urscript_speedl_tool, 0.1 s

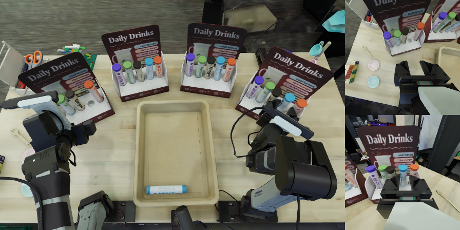R 413 719 375, 62 6 78, 78 1 -62, 38. L -333 668 278, -13 74 66, 98 0 20, 50. Camera 844, -1 90 43, 100 2 0

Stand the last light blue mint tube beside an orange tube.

speedl(in_tool([-0.002, 0.009, -0.032, -0.01, -0.13, -0.02]), a=5) # right
rq_move(148) # right
speedl(in_tool([0.023, -0.122, -0.018, 0.23, 0.04, -0.24]), a=5) # left
rq_move(117) # left
